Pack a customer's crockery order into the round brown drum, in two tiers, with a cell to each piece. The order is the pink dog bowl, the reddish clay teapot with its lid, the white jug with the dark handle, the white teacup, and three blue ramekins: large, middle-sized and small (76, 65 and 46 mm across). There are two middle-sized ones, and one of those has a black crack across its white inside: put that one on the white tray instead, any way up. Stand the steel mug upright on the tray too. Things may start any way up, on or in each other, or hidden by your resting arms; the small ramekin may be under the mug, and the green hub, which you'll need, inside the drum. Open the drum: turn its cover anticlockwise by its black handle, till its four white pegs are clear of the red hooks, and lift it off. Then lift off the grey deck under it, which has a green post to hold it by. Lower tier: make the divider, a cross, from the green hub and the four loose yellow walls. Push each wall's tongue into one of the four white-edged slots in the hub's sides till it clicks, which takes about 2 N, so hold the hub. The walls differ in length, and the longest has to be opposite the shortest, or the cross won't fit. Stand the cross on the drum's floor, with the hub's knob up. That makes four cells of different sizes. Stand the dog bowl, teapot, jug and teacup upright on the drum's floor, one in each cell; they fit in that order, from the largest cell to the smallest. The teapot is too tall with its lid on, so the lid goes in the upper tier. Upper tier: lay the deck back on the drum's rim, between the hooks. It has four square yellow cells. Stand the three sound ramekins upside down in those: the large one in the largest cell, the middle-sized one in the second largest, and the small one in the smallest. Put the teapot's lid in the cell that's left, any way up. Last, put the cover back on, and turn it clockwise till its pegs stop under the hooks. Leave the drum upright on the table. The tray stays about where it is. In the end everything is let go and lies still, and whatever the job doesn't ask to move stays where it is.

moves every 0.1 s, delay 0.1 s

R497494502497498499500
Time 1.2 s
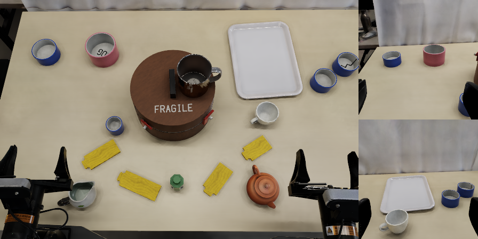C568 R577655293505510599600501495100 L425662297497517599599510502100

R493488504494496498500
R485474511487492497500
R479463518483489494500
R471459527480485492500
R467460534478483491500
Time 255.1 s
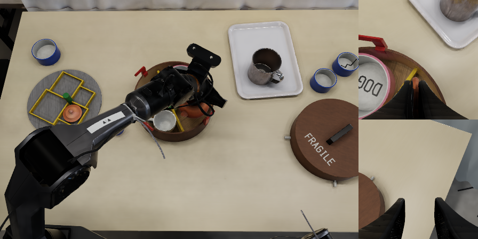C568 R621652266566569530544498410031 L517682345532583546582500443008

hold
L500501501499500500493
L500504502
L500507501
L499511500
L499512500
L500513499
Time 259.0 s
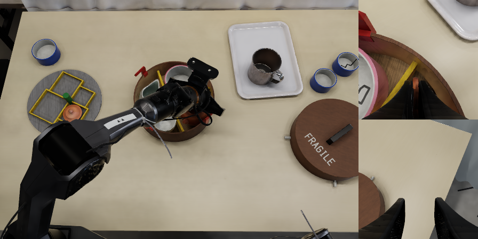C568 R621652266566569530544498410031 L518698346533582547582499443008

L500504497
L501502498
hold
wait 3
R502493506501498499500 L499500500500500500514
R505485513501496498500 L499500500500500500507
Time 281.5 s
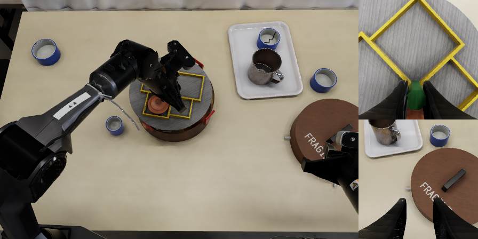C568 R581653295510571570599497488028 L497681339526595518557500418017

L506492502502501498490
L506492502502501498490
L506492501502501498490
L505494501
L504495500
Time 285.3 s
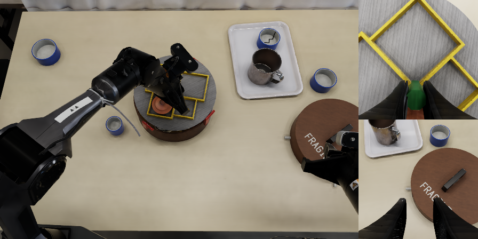C568 R581653295510571570599497488028 L500682340529593523556503417017

L497518499496500502490
L497520500496500502490
L497520500496500502490
L498519500496500502490
L500500500500500500490
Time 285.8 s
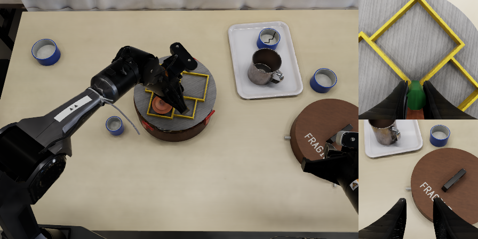C568 R581653295510571570599497488028 L500682340530593522556502417017

hold
L499502500
L499502501
L498499501
L498496501
L498494501
L497492500
L496495498
L496498498
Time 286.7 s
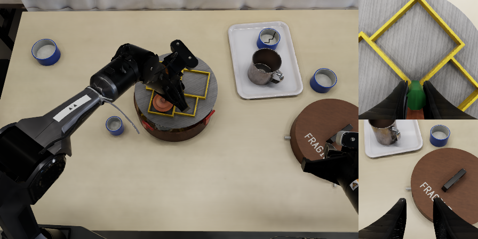C568 R581653295510571570599497488028 L500680340531592523556502417017

L496500498
L496501499
L496501499
L496501499
L497502499
L498502499
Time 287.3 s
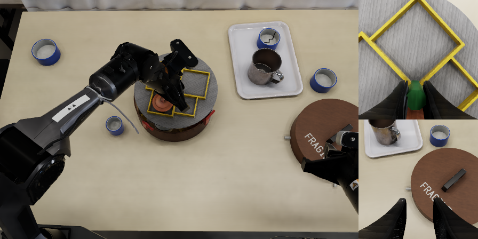C568 R581653295510571570599497488028 L500679340531592522556501417017

L498501500
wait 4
L499502500499500501490
L498504500498499502490
L497505500497499502490
L497507500496500502490
L498507499497500502490
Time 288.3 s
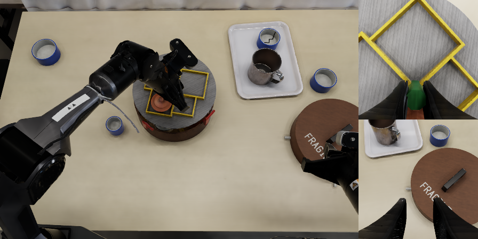C568 R581653295510571570599497488028 L499679340529593521556501417017

L499506499
L500505499
L500505499
L500504499
L501504499
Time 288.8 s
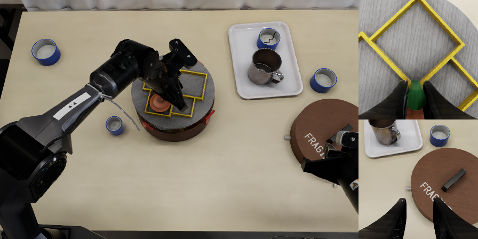C568 R581653295510571570599497488028 L499679340528594520556501417017

L501503499
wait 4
L501501500
L502503499
L502503499
L501502499
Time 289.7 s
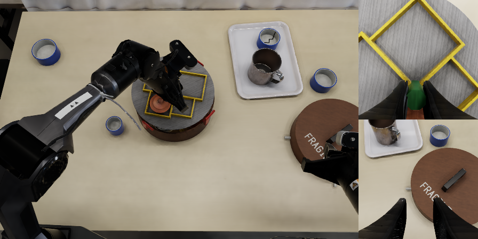C568 R581653295510571570599497488028 L499681340527594519557500418017

L502501499
L502501499
L502501499
L502501499
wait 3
L500501501
L500502501
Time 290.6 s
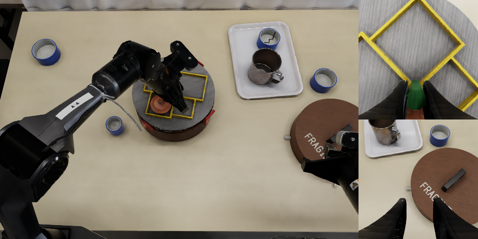C568 R581653295510571570599497488028 L499681339527594519556500417017

L500503501
L500503501
L500502500
hold
hold
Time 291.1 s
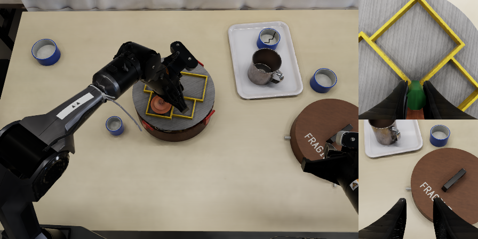C568 R581653295510571570599497488028 L499682340527594519557500418017

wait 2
L500502500
L500505500
L501507500
L501509500
L501507500
L501507500
L501507500
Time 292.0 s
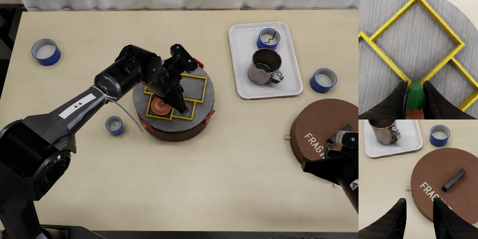C568 R581653295510571570599497488028 L499684340527594519557500418017

L501505500
L500506499
L501506499500501500490
L501504500
L501502500
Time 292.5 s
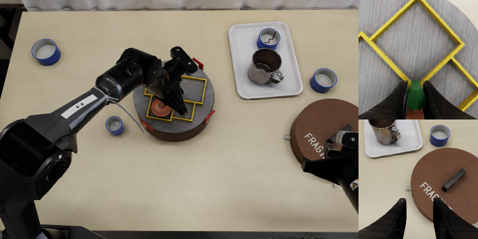C568 R581653295510571570599497488028 L499686340527594520557501418017

L500502499
L501502499
L500502499
L500502499
L500502499
L500502499
L500502499
